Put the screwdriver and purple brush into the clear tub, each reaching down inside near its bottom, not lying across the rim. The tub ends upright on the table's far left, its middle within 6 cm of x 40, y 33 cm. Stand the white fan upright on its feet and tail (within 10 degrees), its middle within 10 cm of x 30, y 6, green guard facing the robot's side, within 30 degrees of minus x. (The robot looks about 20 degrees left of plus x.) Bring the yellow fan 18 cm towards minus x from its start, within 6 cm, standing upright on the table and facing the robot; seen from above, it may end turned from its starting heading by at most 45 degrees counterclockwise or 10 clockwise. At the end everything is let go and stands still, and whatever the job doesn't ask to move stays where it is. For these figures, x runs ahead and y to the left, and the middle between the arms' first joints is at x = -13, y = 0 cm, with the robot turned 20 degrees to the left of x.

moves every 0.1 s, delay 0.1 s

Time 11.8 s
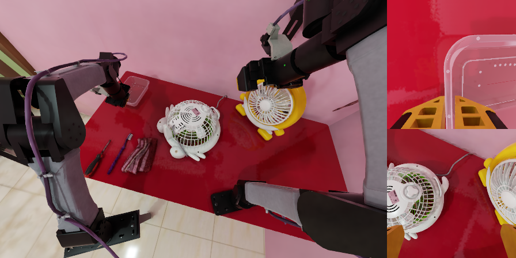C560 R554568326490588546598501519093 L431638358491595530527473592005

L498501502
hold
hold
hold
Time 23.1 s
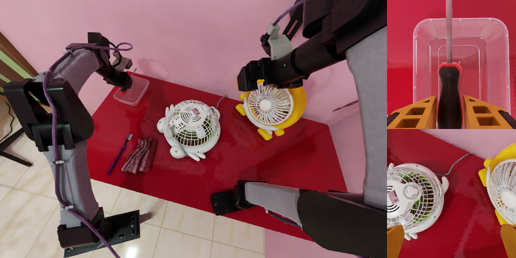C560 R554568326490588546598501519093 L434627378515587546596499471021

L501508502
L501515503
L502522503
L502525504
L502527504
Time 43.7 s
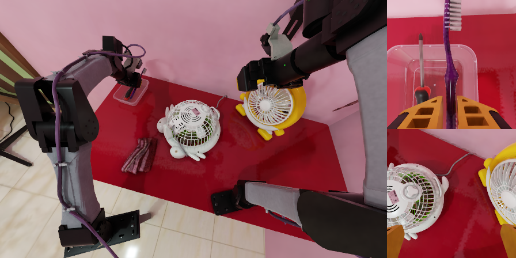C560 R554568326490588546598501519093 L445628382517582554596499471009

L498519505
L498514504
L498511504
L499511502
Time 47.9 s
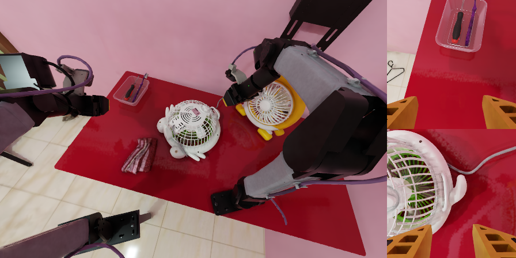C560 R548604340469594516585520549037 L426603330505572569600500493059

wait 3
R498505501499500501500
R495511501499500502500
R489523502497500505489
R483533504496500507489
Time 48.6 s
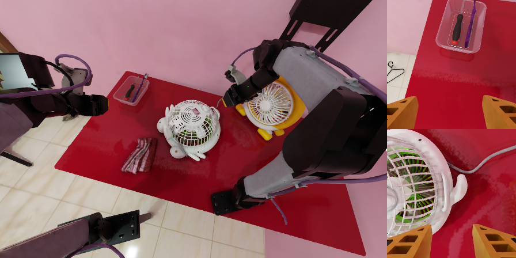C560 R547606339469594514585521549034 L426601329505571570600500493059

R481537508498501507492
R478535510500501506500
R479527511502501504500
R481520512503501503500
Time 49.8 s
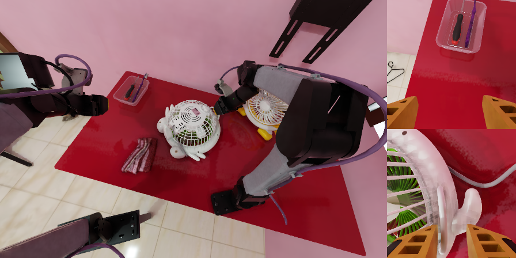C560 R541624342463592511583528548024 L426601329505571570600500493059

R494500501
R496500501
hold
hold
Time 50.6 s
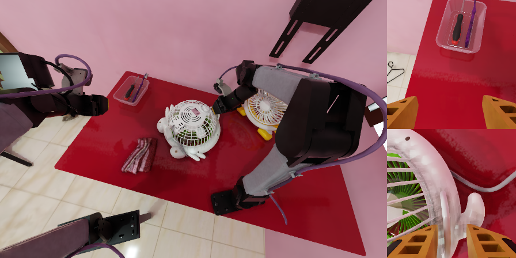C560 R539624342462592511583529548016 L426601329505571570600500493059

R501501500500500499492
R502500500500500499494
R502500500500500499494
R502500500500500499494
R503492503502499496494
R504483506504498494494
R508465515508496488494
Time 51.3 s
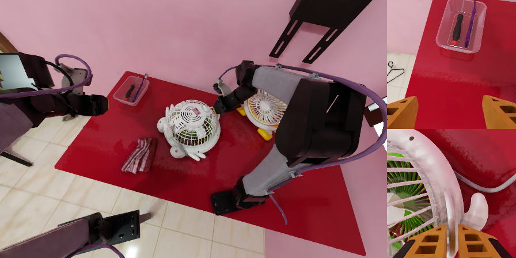C560 R539624342461592511583529548006 L426601329505571570600500493059

R512446525512493482494
R517434536516491479494
R522432539517490478494
R522438538517489479494
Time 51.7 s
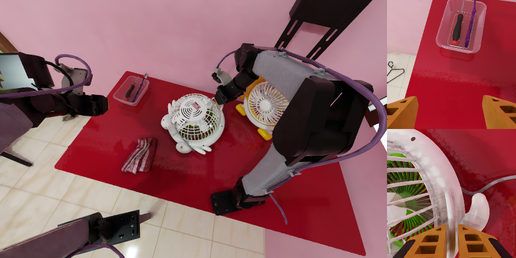C560 R540614348472595516583515554006 L426601329505571570600500493059

R520441536517487479494
R516444533517486480494
R514445531518487480494
R511445527520488479494
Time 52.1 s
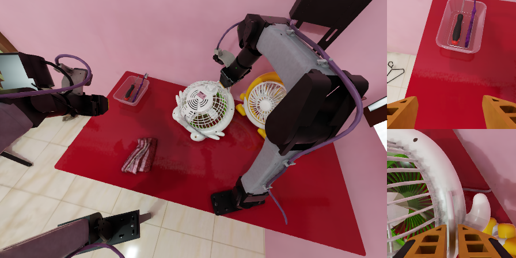C560 R544598361488595529575490565006 L426601329505571570600500493059

R509444524522488479494
R504444517524489479494
R502443512526491478494
R498441501530494476494
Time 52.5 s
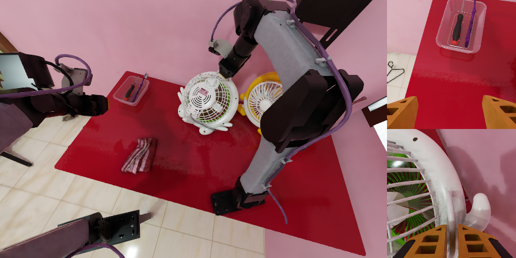C560 R542591366495593538565474572006 L426601329505571570600500493059

R496439492534496475494
R493442481536500475494
R491446476536502475494
R490453473536504475494
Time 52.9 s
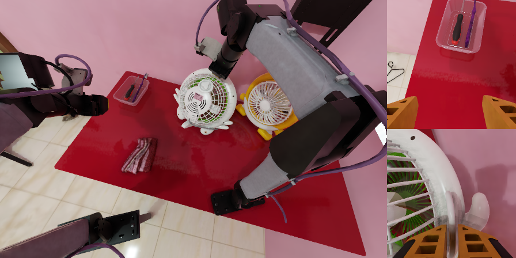C560 R532583359505582557549449570006 L426601329505571570600500493059

R490460471536507476494
R490469469535509478494
R489476468533510479494
R491483472530511482494
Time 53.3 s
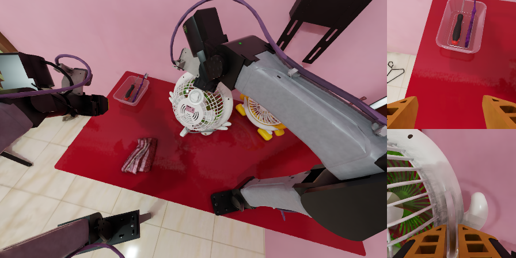C560 R521577345515561578533423554007 L426601329505571570600500493059

R492489474528512484494
R493495475526512486494
R491499473525510487494
R490502472521509489494
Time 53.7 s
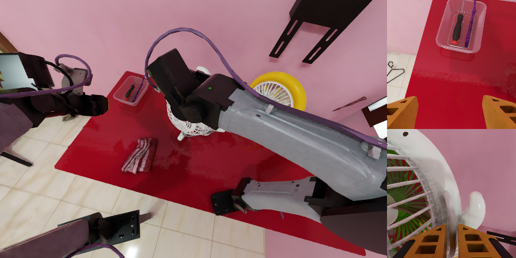C560 R514575335523540589521409535007 L426601329505571570600500493059

R489505473517508490494
R490505475512508493494
R491506475507506496494
R496504481504505498494
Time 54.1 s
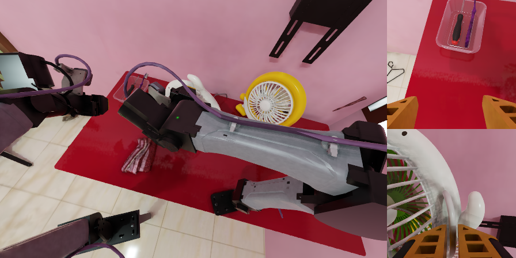C560 R506577325531518593512402515007 L426601329505571570600500493059

R499504484501503500494
R503503490
R506502494498502502494
R507501497498502502494
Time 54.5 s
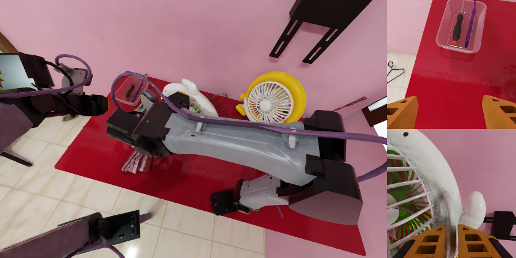C560 R503578320532514594510401511007 L426601329505571570600500493059

R507502499497502502494
R505502500497502501494
R505502500497502501494
R505502500497502501494
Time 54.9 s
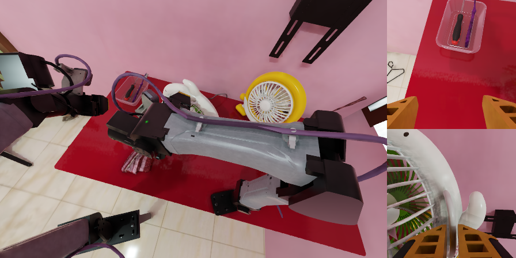C560 R503578320532514594511401511007 L426601329505571570600500493059

R505502500497502501494
R505502500497501501494
R505502500497501500494
R504502500497501500494
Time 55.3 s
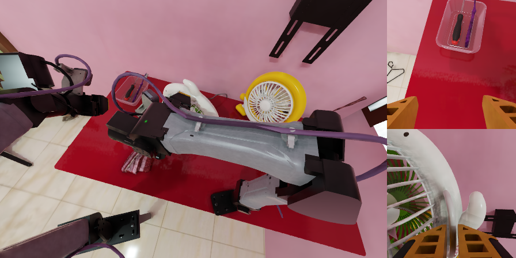C560 R503578320533514594511401511007 L426601329505571570600500493059

R504502500497501500514
R504502500497501500508
R504501500497501500506
R505501501
R505500501
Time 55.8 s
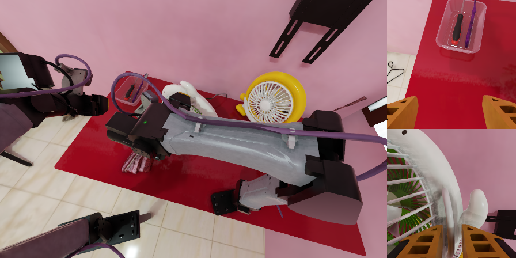C560 R503578319532516593513402512014 L426601329505571570600500493059

R505500501
R505500501
R503499498496501500500
R501498495494500502500
R497494488489499505500
R493490482486498508500
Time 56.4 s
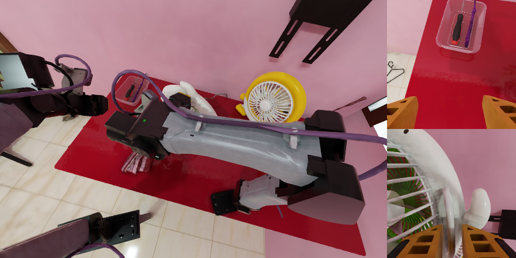C560 R503579319532521592516403517014 L426601329505571570600500493059

R492482479482497512507
R495477479480497514507
R503474485476498516512
R508471488473498519508
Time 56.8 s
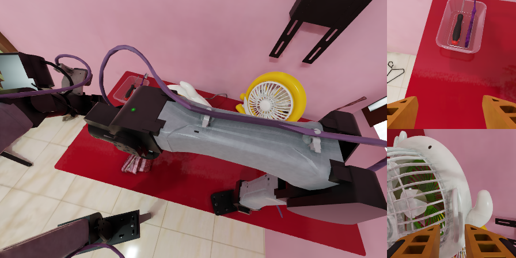C560 R498577313524544586530412537022 L426601329505571570600500493059

R515468495470498521515
R521466501468498523511
R522470505469496524512
R520476504470493525507
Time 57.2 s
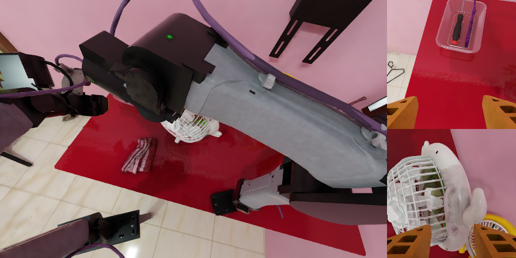C560 R500570315510573567551438560040 L426601329505571570600500493059

R517481503472490527505
R513481504474489530500
R510480504478487533500
R507479504480486536500
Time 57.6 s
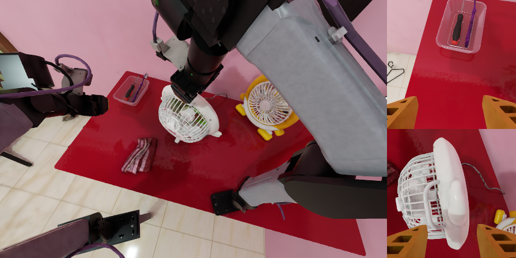C560 R506569320492590543564471571045 L426601329505571570600500493059

R503482504483485536500
R500483505485484537500
R495485503489484531500
R493487502493486525500
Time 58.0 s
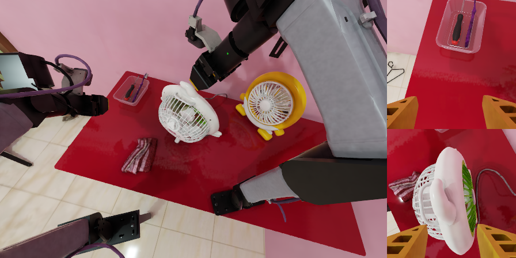C560 R513567325457588520565514575045 L426601329505571570600500493059

R491486497498488516500
R493484494502490510500
R496485494504493506500
R499488496505495504500
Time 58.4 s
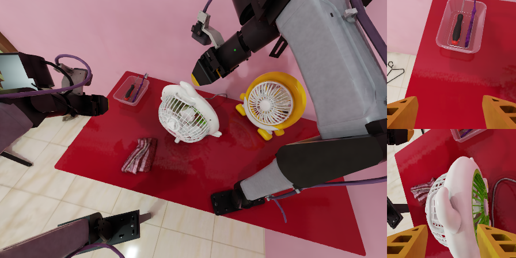C560 R511567326442581510555530578045 L426601329505571570600500493059

R500490497505496502500
R501490498505497502500
R502491498504498501500
R502492499504499501500
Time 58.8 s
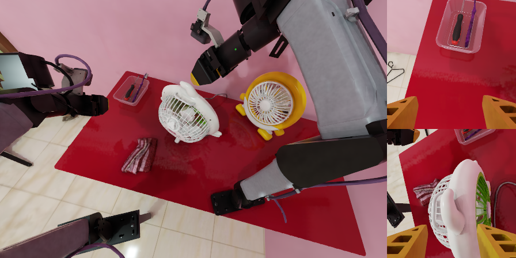C560 R510566326441580510553530580045 L426601329505571570600500493059

R502494499
R501496498
R501496498
R501496498
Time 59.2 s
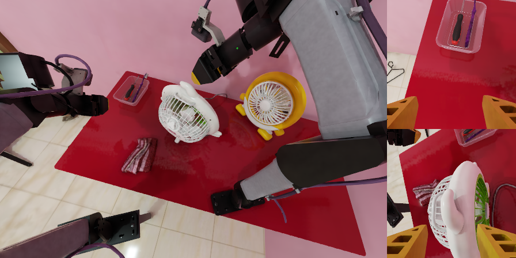C560 R511565326440579510552528581045 L426601329505571570600500493059

R501497498
hold
hold
hold
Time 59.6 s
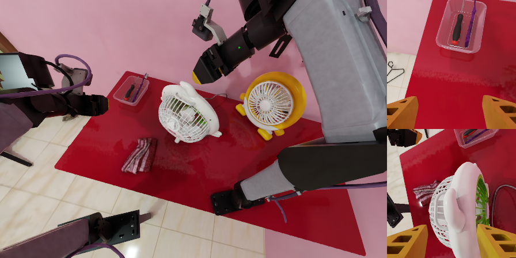C560 R511564325440579512552527581045 L426601329505571570600500493059

hold
R500502500
R500502500
hold
hold
R500502500
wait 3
R498506500498499499500
R495511501497499499500
R491518501493498497500
R488525502490498496500
R486525502489498494500
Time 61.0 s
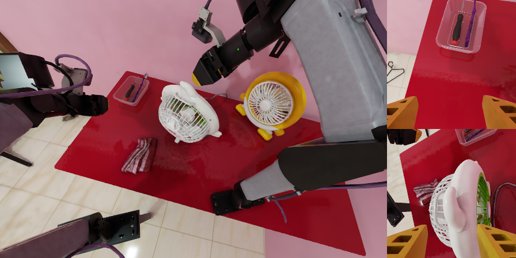C560 R510565325440580510551529581045 L426601329505571570600500493059

R487527503487499492500
R488526503488500492500
R490523503490500492500
R492518502494500493500
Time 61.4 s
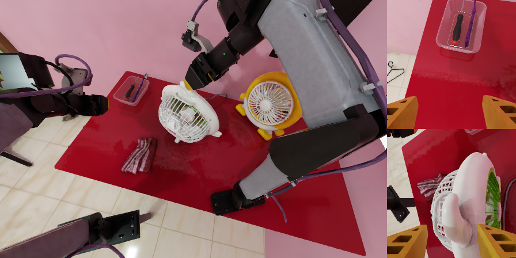C560 R506572325443582499551536578045 L426601329505571570600500493059

R493515502497500495500
R496511503498501496500
R497511504499501496500
R498511504499500496500
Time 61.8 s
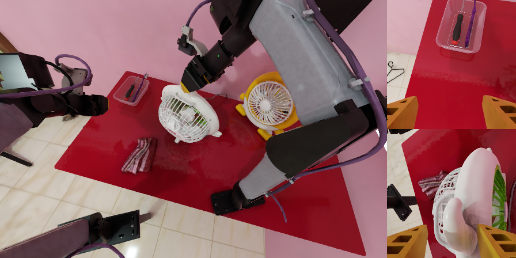C560 R505574324445583496552538577045 L426601329505571570600500493059

R498510504499500496500
R498510504499500496500
R498510504500499496500
R498509504499499497500
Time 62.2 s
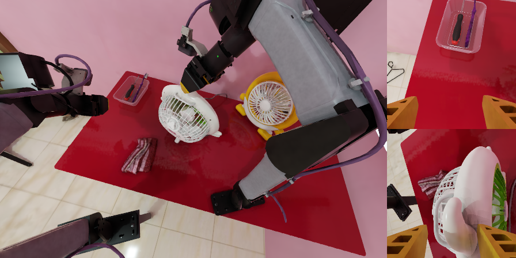C560 R505574324446584496553538576045 L426601329505571570600500493059

R499508504
R500505504
R500501502
hold
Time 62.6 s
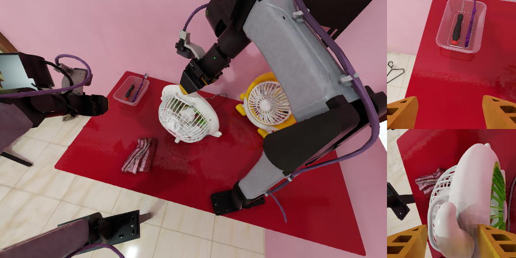C560 R504577325448585495553537576045 L426601329505571570600500493059

hold
R499499501501500500460
R500499501501500500460
R499501499499501500471
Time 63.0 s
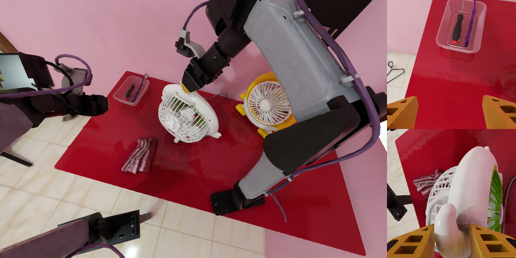C560 R504576326448585498553534578027 L426601329505571570600500493059

R500503494495501500477
R500503494496501500477
R500503494496501500477
R500499495496501500490
R500496495497501501490
R501490496498504501490
R502485497498508502490
R504483499498515502490
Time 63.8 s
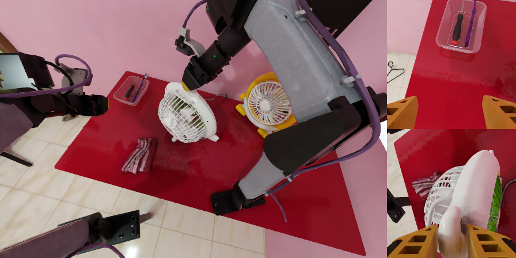C560 R504576327448585499553534578024 L426601329505571570600500493059

R506482501498520501490
R508481503499525501490
R511480505501529501490
R513480507503534500490
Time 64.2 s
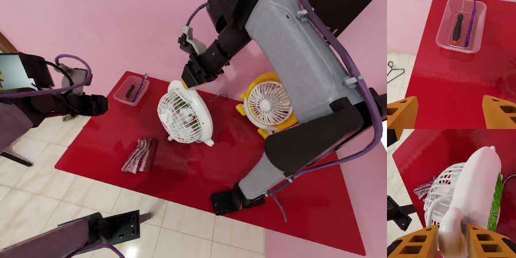C560 R504575328448585502565538565024 L426601329505571570600500493059

R516480509504538499490
R518480513506542499490
R519479517508545499490
R521479520510546499490
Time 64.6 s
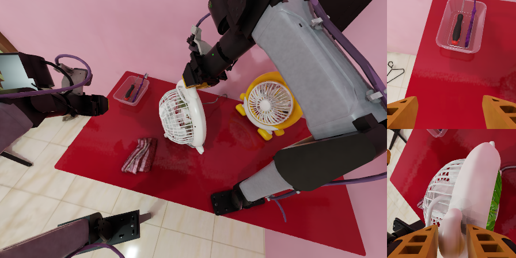C560 R506575327452587513583540538024 L426601329505571570600500493059

R522479524511548498490
R524479527512549498490
R526479530513549497490
R528479531514549496490
